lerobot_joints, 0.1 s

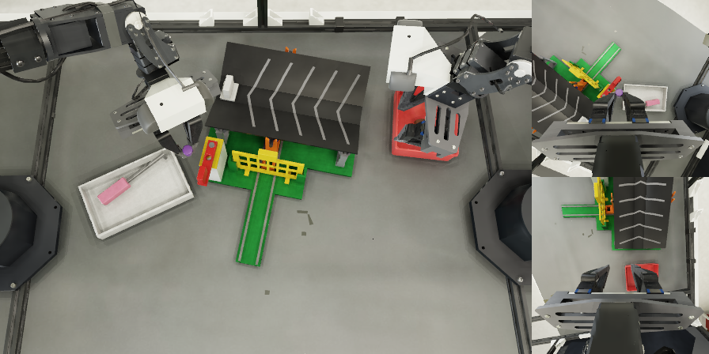R joints -28 -23 36 5 59 -19, 127 -207 184, 7 33 -94, 98 -21 0, 49. L joints 31 4 15 -29 78 100, 101 121 157, -45 -19 -87, -49 87 6, 15. Camera -146 -1 780, 30 0 -95, -1 -100 0
{"right_j1.pos": -28.3, "right_j2.pos": -22.9, "right_j3.pos": 35.9, "right_j4.pos": 5.2, "right_j5.pos": 59.4, "right_j6.pos": -18.7, "right_grip.pos": 79, "left_j1.pos": 31.2, "left_j2.pos": 3.7, "left_j3.pos": 15.1, "left_j4.pos": -29.4, "left_j5.pos": 77.9, "left_j6.pos": 99.9, "left_grip.pos": 24}

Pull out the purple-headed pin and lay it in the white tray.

{"right_j1.pos": -28.3, "right_j2.pos": -22.9, "right_j3.pos": 35.9, "right_j4.pos": 5.2, "right_j5.pos": 59.4, "right_j6.pos": -18.7, "right_grip.pos": 81, "left_j1.pos": 26.2, "left_j2.pos": 1.8, "left_j3.pos": 14.5, "left_j4.pos": -18.9, "left_j5.pos": 78.2, "left_j6.pos": 97.5, "left_grip.pos": 0}
